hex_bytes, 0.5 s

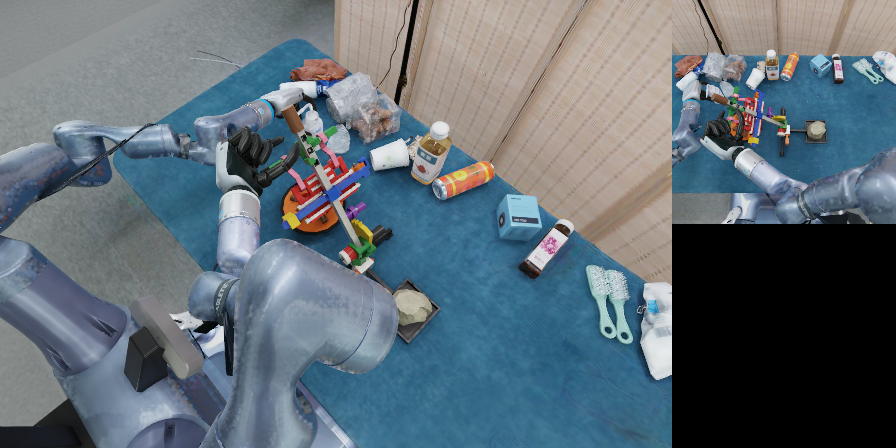R -83 521 424, 80 10 60, -56 48 68, 53, tips -10 91 125, -22 134 145, -24 79 88, -41 80 80, -57 82 66. L -62 739 660, 67 73 -16, 24 -1 97, 49, tips 2 93 127, 19 132 151, 19 78 80, 37 82 73, 54 83 64. Camera 850, 0 89 46, 100 0 0

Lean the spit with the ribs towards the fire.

9D35B88107AAA29AE75C780080080080080C8018008008008008008008008008005B276261C98D968B2BFFF800800800800800800800800800800800800800800800
